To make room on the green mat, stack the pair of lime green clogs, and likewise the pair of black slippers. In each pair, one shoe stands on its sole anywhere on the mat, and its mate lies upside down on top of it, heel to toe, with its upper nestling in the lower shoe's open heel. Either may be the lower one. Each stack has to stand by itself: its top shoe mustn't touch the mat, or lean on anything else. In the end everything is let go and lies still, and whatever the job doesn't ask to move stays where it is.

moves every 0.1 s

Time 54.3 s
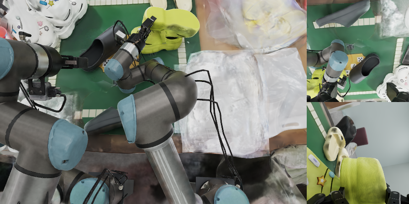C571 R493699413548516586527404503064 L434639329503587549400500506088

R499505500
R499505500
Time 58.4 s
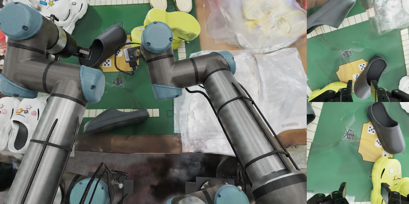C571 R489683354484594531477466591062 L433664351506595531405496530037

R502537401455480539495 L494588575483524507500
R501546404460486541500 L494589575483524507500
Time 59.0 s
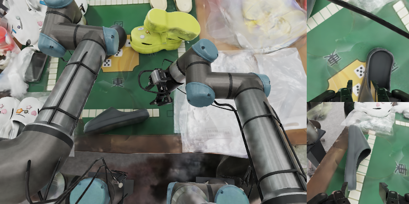C571 R490701322443580484470497595059 L431697378503600509418497557037

R483550462493500512500 L496593550489516505500
R482541475496500507500 L497574533492510503500
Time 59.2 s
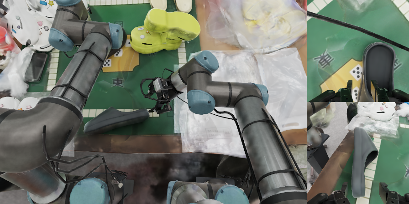C571 R488707316438576481470499595059 L430709384501600503422499563037

R482533484498500503500 L498557521495506502500
R485523490 L498542511498503501500
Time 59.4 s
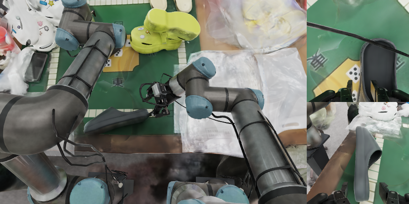C571 R486712314437575481470499595059 L430716387500600501424500565037

R489516494 L499533506
R493510497 L499527503
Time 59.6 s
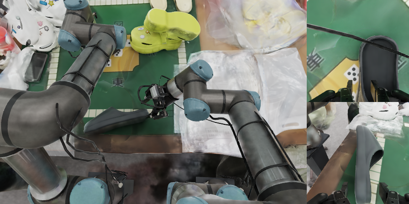C571 R484714313437575480470500595059 L430720388500600501425500566037

R496506499 L499526500
R498503499 L499521500
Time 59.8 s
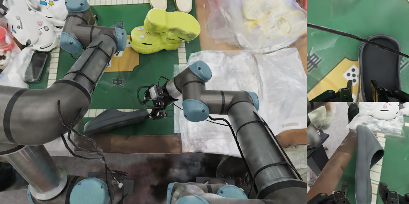C571 R484715313437575480470500595059 L430723388500600501425500566037

R498502500 L499516500
L499511500
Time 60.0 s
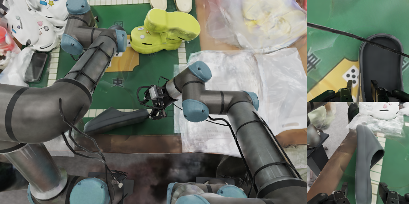C571 R484715313437575480470500595059 L430725388500600501425500566037

L499507500
L499504499
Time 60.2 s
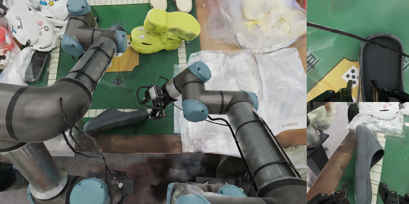C571 R483715313437575480470500595059 L430726388500600501425500566037

L499503499
hold
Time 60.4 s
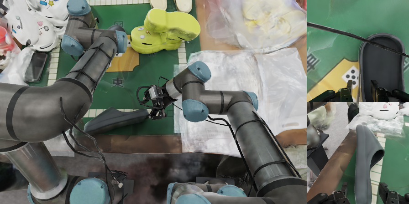C571 R483715313437575480470500595059 L430726388500600501425500566037

hold
hold
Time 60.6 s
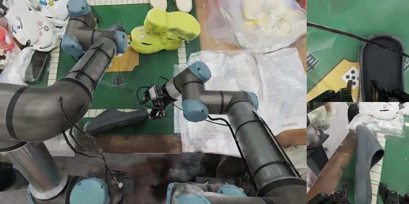C571 R483715313437575480470500595059 L430727388500600500425500566037

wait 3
L500502501
L500504501
L500511501499501500500
L500517501
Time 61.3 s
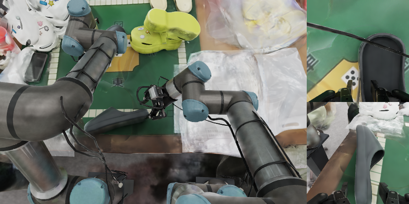C571 R483715313437575480470500595059 L430728388500600500425500566037

L500521501499501500464
L501522500499500500464
